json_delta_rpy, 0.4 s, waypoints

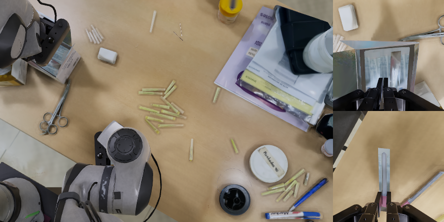R 273 71 13, 0 0 -100, 84 55 1, 12. L 408 438 105, 1 1 -100, -100 1 -1, 5. Camera 240 -39 1095, 18 10 -98, 48 -87 0

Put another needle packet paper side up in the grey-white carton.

{"right": {"position": {"x": -0.7, "y": -3.1, "z": -1.5}, "rotation": {"roll": -0.4, "pitch": 0.3, "yaw": -0.4}, "grip": 0.00}, "left": {"position": {"x": -3.2, "y": -0.8, "z": 2.1}, "rotation": {"roll": -0.2, "pitch": 0.5, "yaw": 1.0}, "grip": 0.00}}
